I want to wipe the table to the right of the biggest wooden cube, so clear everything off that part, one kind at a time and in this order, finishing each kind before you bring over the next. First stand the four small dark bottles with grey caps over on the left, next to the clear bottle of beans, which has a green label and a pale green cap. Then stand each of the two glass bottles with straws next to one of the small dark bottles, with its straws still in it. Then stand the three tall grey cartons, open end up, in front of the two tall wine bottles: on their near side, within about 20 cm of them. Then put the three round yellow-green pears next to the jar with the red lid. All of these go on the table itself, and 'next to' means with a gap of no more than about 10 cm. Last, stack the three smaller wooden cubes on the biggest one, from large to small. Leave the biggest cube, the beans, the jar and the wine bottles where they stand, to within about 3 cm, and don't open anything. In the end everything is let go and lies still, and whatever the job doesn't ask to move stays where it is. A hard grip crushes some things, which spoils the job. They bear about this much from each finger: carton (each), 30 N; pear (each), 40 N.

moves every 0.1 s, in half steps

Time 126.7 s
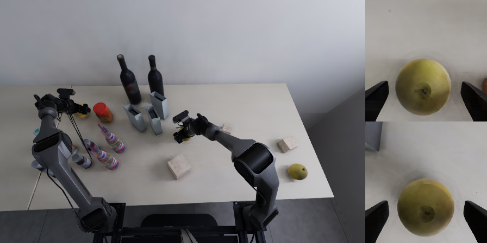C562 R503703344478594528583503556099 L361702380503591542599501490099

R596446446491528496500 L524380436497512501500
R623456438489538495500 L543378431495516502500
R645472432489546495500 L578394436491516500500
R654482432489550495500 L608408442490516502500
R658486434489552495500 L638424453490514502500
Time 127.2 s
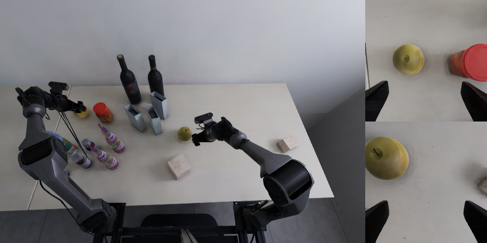C562 R528693333488595528595503530099 L372679368505592538598502481099

R657484435491554496500 L657436460491510500500
R659484436493554497500 L664446460492508499500
R660486434494556499500 L665454461492506499500
R658490434494556499500 L664460458492504499500
R657490431494554499500 L663464456494504499500
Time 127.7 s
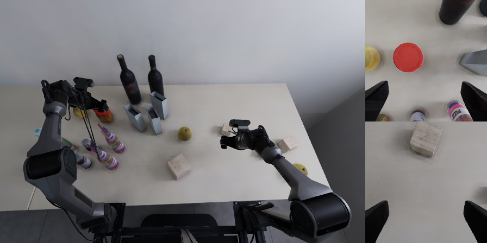C562 R561689322499596528600503491099 L405668361507594533597501475099

R654492427496554500500 L663468451
R652492427496554500500 L662470449497504501500
R644496425497550501500 L660476448498504499500
R635496426497548501500 L661480446498504499500
R630496426500546500500 L659486441501504498500
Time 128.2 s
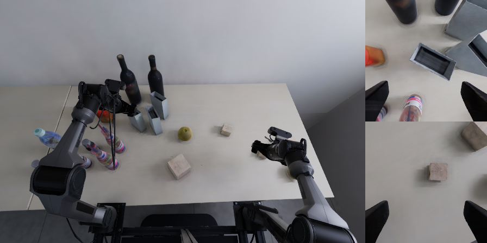C562 R594685309511596526588502453099 L439662351508595531596501471099

R630496428500546500500 L659490436501504498500
R632494429503548499500 L655498435501506498500
R635490430505550498500 L654504436503506499500
R630494441506546496500 L655518441500510500500
R626502452506540496500 L655530450500512500500
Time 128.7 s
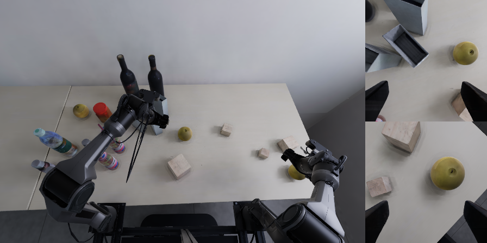C562 R621684294522595522566502425099 L472662338510595530594501465099

R595524472505528498500 L651552474495516502500
R570540485503518497500 L648568497492518503500
R538532497503508499500 L631584520491520505500
R519520502 L614596530491520507500
R504514502 L580592526491516505500
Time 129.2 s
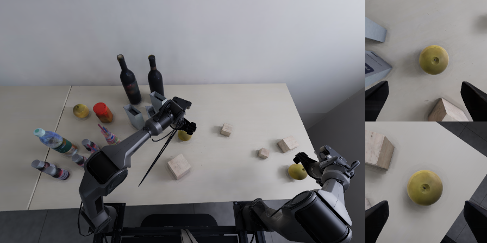C562 R633687291527594521558502419099 L498678340510597524589502455099

R499512502 L556582522494512504500
R499512502 L533548510497508501500
R499512502 L522520505
R499510502 L515502500
R498506499 L513498499
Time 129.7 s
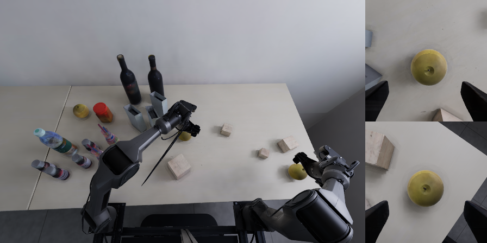C562 R633688291526594521558503419099 L501687341508598521588503452099

L513498499
L512498498
L510498498
L507500499
hold
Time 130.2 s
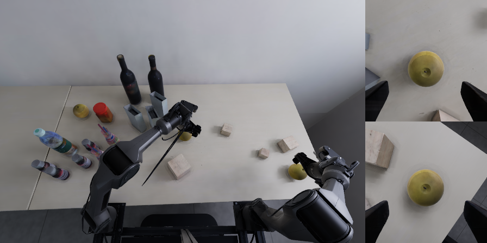C562 R633689291526594521558503419099 L503687341509597521587502451099

hold
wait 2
R505520504 L501520503
R509540508 L504542506
R514566513 L505570509
R518580514 L503592508
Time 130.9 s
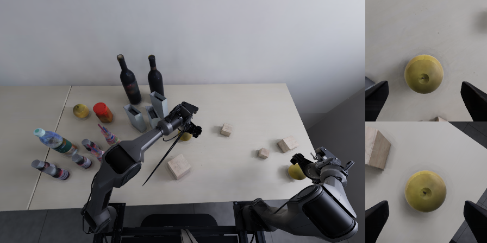C562 R634696292525595521558503419099 L505692342511597522587502450099

R521580518 L502596510
R521576518 L502590512
R518556514 L500568511
R512542512 L498552510
R508522508 L493530506
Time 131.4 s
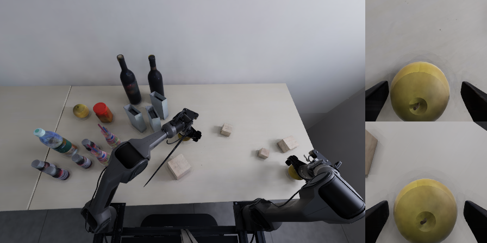C562 R637709294525594521558503419099 L506707344511597521586502449099

R502510505 L492516503
L490510502
L488508502
L488508502
L489508500
L492506499
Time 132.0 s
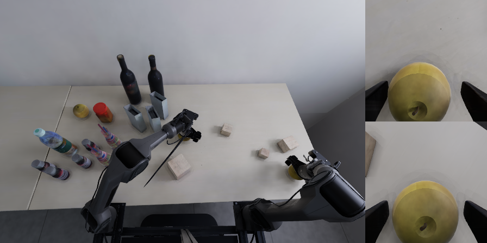C562 R638710294526594521558503419099 L506708344511597521586501450099

L493504501
L495502502
L497502503
L497502501
hold
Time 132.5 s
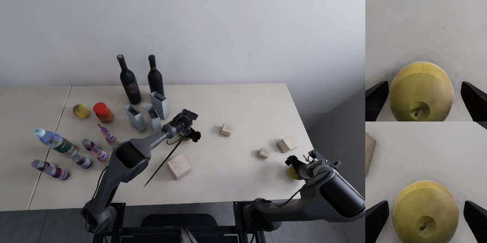C562 R638710294526594521558503418099 L505709344510597521587502450099

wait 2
R500500500500498500495 L500498500500500500495
R500500500501498498495 L500498500500500500495
R502500501501498498490 L500498500500500500490
R502500501500500500490 L500500500500500500490
R502498501500500500490 L500500500500500500490
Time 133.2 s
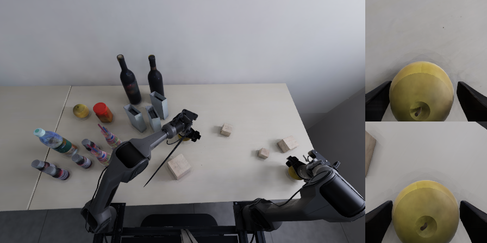C562 R638710294526594522558503419086 L505709344510597521587502450086

R500498500500500500490 L500498500500500500490
R500498500500500500490 L500498500500500500490
R502498501500500500490 L501500498498500499490
R502498501500500500490 L503500499498500499490
R500498500500500500490 L503500497500500500490
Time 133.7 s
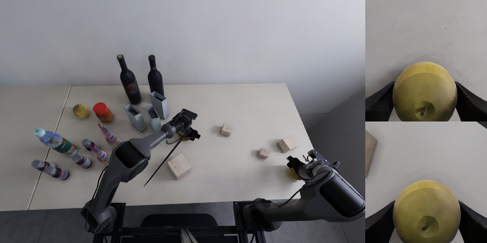C562 R638710295526594522558503419072 L505709344510597521587502450072

R500498500500500500490 L503500499500500500490
R502498501500500500490 L501500498500500500490
R500500500500500500495 L503500499498500499495
R500500500500500500495 L501500498500500500495
R496480500500498500495 L499478497500500500495
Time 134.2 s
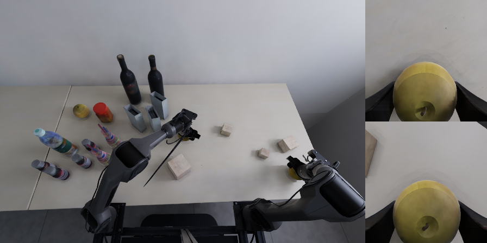C562 R637710295526594522558503419071 L505709344510597521587502450071

R490460502500496500505 L498460495500500500505
R463438510499488502500 L488420482501498498500
R442422523500480500500 L482382472503496497500
R403426538500466500500 L468348464508492492500
R373438545500456500500 L452334460511490490500
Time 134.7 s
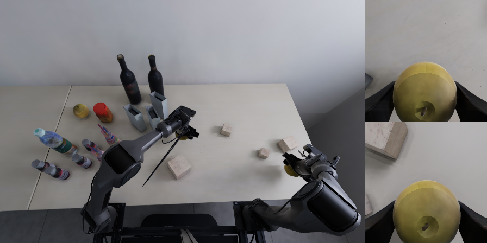C562 R625699298520595523569503428071 L501693340508597521588502453071

R352456549499450502500 L425342463510486491500
R341470549497448503500 L404352469512486492500
R344480552497448503500 L379370487514484493500
R349484556498448499500 L362382501516484494500
R352490560499448497500 L349402517515482496500
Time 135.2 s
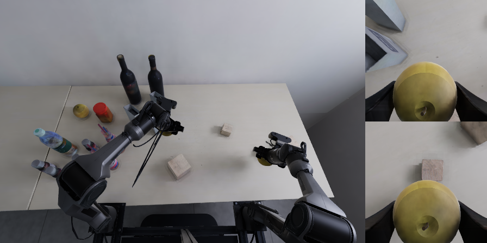C562 R591695309507597525592504460071 L480667335510596528593501463071

R350494563501448498500 L345416526514484497500
R350496568503448499500 L342436538514482497500
R351500572503448499500 L342450547512480498500
R347504571505448498500 L346472557507480499500
R345508570507448499500 L348484564505478498500
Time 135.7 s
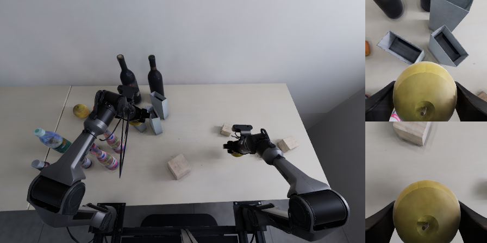C562 R559697320498597523600503499071 L447659344505594533598502478071

R344508572509450500500 L349496565503480499500
R343506575512450503500 L350508563503480499500
R340504576514450504500 L347522551500484500500
R338502576515448505500 L345528539497486501500
R342506573515450506500 L346536529497490501500
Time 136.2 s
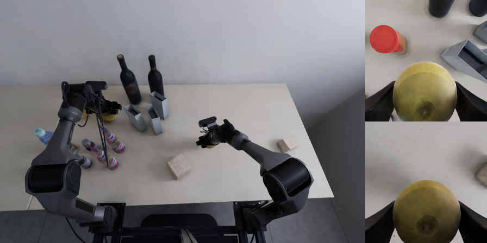C562 R528701333489597524594502534071 L415665353501596528600501492071

R346508568515452506500 L346542518497492501500
R376518555512462507500 L352556510497496501500
R402526545512470507500 L355564507498498499500
R436530531510482507500 L365580513500502500500
R461528524508490506500 L374590519502504501500
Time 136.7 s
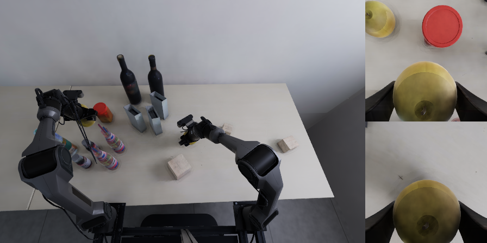C562 R507709339482596523583503555071 L385682353502598520600499496071

R476516520508496506500 L391598529504506502500
R483508519508498506500 L408602536505506502500
R486504518508500506500 L434588537508506501500
R487504516507500505500 L453574534510504502500
R487504514507500505500 L470548528510504502500
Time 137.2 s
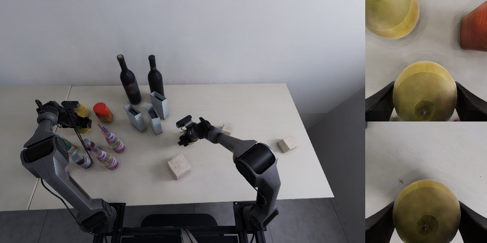C562 R506710340481595524583503556071 L371705356504598518600497493071

R490504513507500505500 L481530524511502505500
R490502513507500505500 L485514520509500504500
R490502513505500502500 L488506517509500504500
R492504509 L491502511507500503500
R496504505 L492502509505500502500
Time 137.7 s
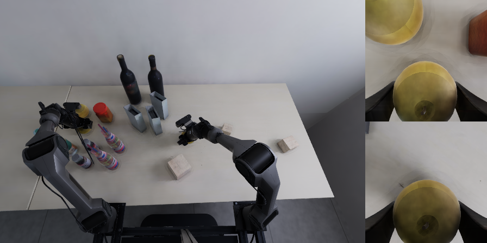C562 R505710341480594526583503556071 L370709357503598520600499492071

R497504503 L494502508505498502500
R497502503 L494500508
R498502504 L494500508
R498502504 L494500508
L494500508
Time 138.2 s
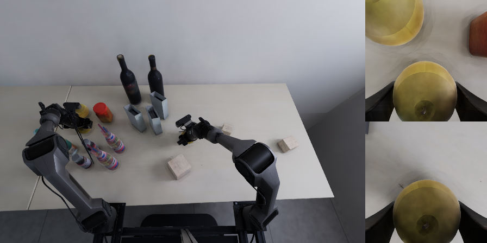C562 R505710342479594526583503556071 L369709358503598521600499492071

L495500507
L496500505
hold
hold
hold
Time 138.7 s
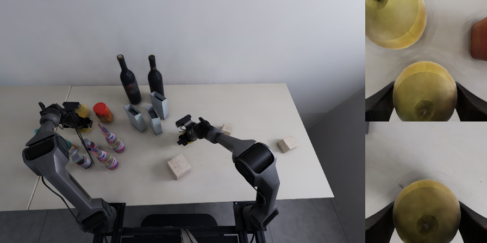C562 R505710342479594526583503556071 L369709359502597523600500492071

hold
hold
hold
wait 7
R499500502502500501529 L502500496498500499529
R499500502502500501529 L501500498498500499529
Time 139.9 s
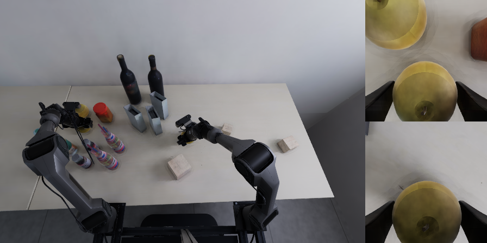C562 R505711342479594527583503556089 L369709359502597523600500492088

R500500500500500500518 L501500498498502499519
R504496495
R504496495
R504498495
R504498495
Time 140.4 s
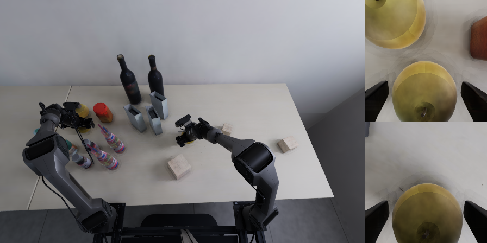C562 R504711342479594527583503556099 L369709359502597522600500492099

R510478491 L502478496
R514458489 L504456491
R533432479498508499500 L519420486
R550418471498516499500 L534390487502504501500
R590424465496532498500 L564372489504506502500
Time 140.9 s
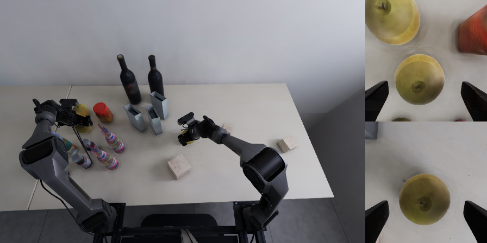C562 R509700339480594527585503552099 L372698357503598522600499491099

R618436464495546498500 L596370494504508502500
R646456470493558497500 L623380499506510501500
R660468474493564497500 L636392503506510501500
R667478481492568499500 L644406500506508501500
R670482485494570499500 L648418497508508501500
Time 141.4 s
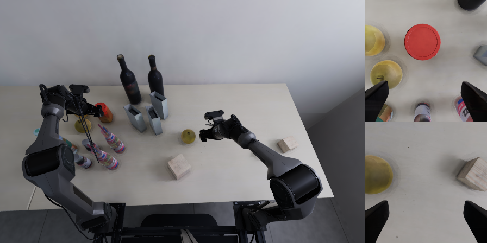C562 R538690335493595530599503514099 L397675358504596526599500483099

R669486487496570500500 L653428490509510500500
R670488485496570498500 L656438483509512500500
R669490482496570498500 L657450470507514499500
R667490481498570499500 L657460461505518498500
R669490478498570499500 L657470451503522499500
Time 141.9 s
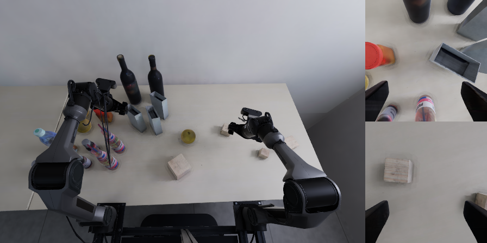C562 R573687334508596528593503464099 L429663354508595531596501471099

R668492475500570500500 L656478443503524499500
R668492475501570498500 L654486436502524501500
R666488481503570497500 L652492436502524501500
R665488482503570497500 L654498438500524500500
R666492481502570496500 L655502441500524500500
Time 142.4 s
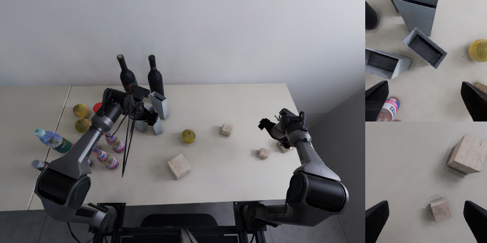C562 R608684331522595523565504424099 L462661342515595528588500453099

R653502479502564496500 L653514449499524502500
R640510480502558496500 L655526459499524502500
R602528486499540497500 L650552476496524505500
R574542491498526499500 L645570487493526506500
R541534496498514499500 L627586505492524508500
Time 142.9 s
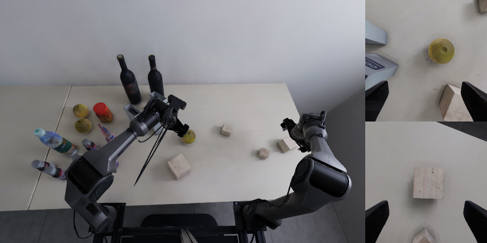C562 R631688328529595514537502407099 L493670335517596522578501437099

R521520502501506498500 L612594514492522508500
R511506505 L580588517496516505500
R508502506 L554578517498512504500
R507502503 L530546511502506501500
R507502503 L519518506
